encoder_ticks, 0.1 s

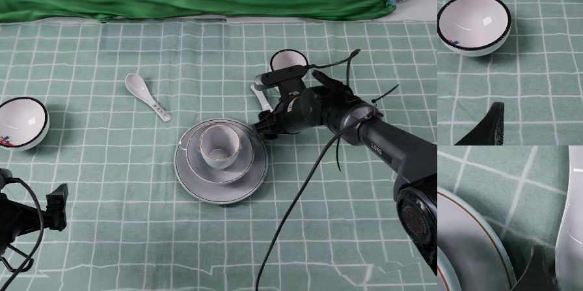R joints 21 119 -76 5 23 -6, 429 -103 25, 34 21 -92, 38 -92 -8, 51. L joints 2 42 -19 -4 22 6, 230 296 152, 75 0 -66, 0 -100 0, 98. Camera 22 1 761, 43 1 -90, 3 -100 0
2282,3402,1188,2105,2308,1981,51,2069,2528,1827,1999,2303,2119,98

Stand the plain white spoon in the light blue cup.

2282,3407,1198,2106,2289,1969,46,2069,2528,1827,1999,2303,2119,99
